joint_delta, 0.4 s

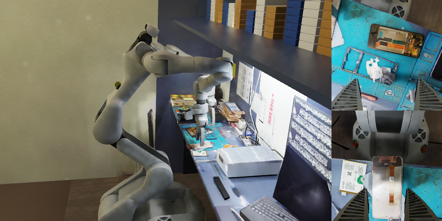R joints 42 -18 -122 -120 -10 -10 65, 300 13 40, 1 -4 -100, -7 100 -4, 80. L joints -17 71 86 -120 19 -19 -78, 400 234 80, 0 0 -100, -34 94 0, 119. Base. Camera -119 -1678 867, 12 93 -34, 99 -12 0

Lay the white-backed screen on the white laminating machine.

R512513479503519501474501 B500500500
